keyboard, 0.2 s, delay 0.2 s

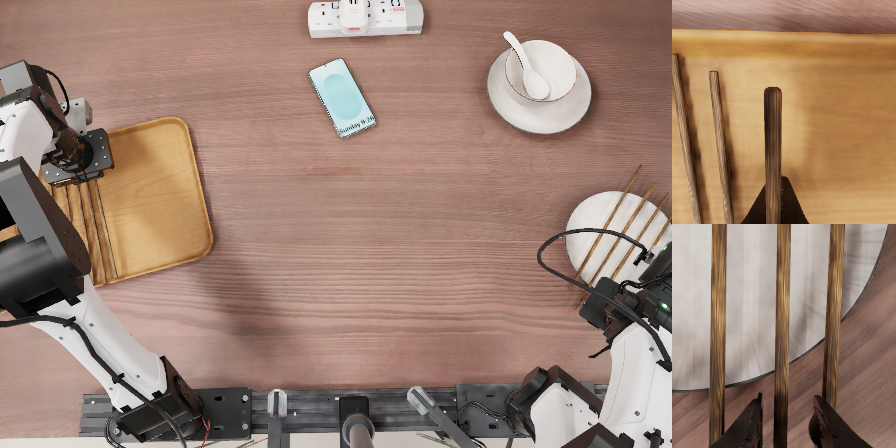R 410 853 129, 31 93 19, 79 -14 -60, 20. L -406 873 366, -2 99 10, 96 0 28, 2. Camera 889, -1 95 30, 100 1 0

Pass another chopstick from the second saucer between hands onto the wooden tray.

R> x1 L> x2
